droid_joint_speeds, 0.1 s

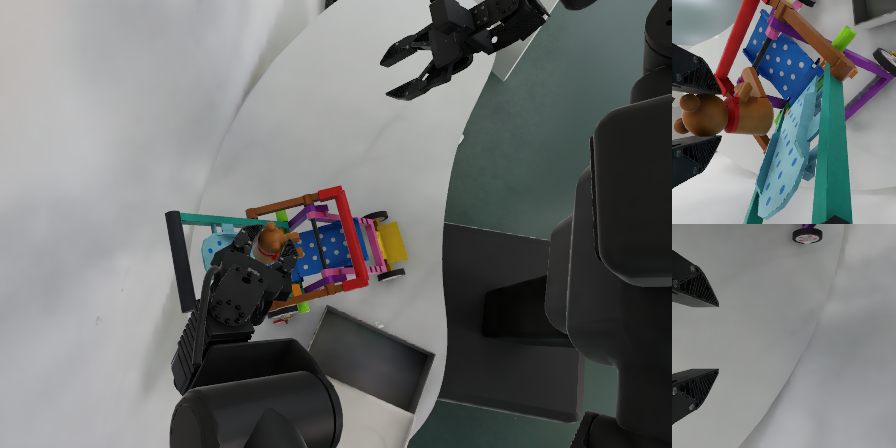R joints -63 -119 95 -150 -74 15 -17, 332 -327 210, 70 19 -69, 37 -92 12, 58. L joints 39 142 38 -109 -109 -3 41, 447 55 338, 3 -59 -81, 95 -23 20, 40. Camera 329 160 963, 5 -23 -97, -98 -21 0

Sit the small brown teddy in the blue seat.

[0.00, 0.00, 0.00, 0.00, -0.01, 0.00, 0.00, 0.46, 0.25, -0.02, -0.10, -0.16, -0.21, 0.15, -0.39, 1.00]
